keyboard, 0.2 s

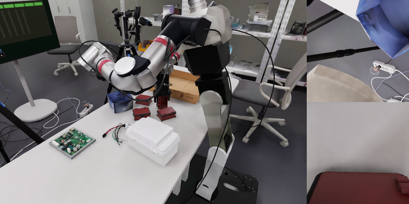R 60 684 1121, 0 100 0, 97 0 25, 87. L -249 420 971, 6 67 74, -37 71 -61, 45. Camera 745, 0 53 85, 100 0 0

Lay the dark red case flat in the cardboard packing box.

R> f2 w1 e1 L> x45
